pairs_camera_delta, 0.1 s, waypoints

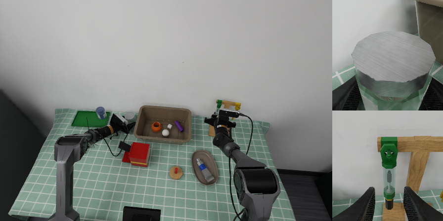R 269 23 907, 18 -46 87, 98 16 -12, 33. L -215 60 1066, 65 -32 69, 72 53 -44, 63. Camera 872, 1 -65 -76

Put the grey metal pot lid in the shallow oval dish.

R: position x=-10 y=+8 z=-7 rotation rx=-1.7 ry=-4.4 rz=+3.1 grip=+1 | L: position x=+0 y=-19 z=-23 rotation rx=+0.5 ry=+0.1 rz=+0.0 grip=-41
